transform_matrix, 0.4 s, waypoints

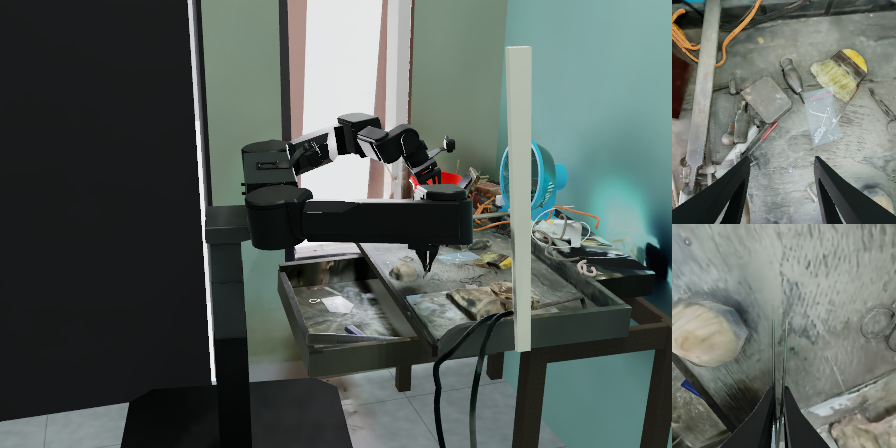R 489 -38 50, 5 11 -99, 93 -38 0, 7. L 562 191 175, 50 0 -87, 1 -100 1, 49. Base. Camera 24 -1754 806, 13 93 -34, 99 -14 0
right matrix: 0.373 0.926 0.048 0.489 0.920 -0.376 0.113 -0.038 0.123 0.002 -0.992 0.050; gripper: 0.007
left matrix: 0.867 0.008 0.498 0.562 0.011 -1.000 -0.003 0.191 0.498 0.008 -0.867 0.175; gripper: 0.049
base: 0.000 0.000 0.000

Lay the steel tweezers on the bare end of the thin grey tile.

right matrix: 0.263 0.964 0.029 0.462 0.957 -0.264 0.118 -0.157 0.121 -0.003 -0.993 0.057; gripper: 0.003
left matrix: 0.868 0.008 0.496 0.562 0.011 -1.000 -0.003 0.191 0.496 0.008 -0.868 0.175; gripper: 0.050
base: 0.000 0.000 0.002
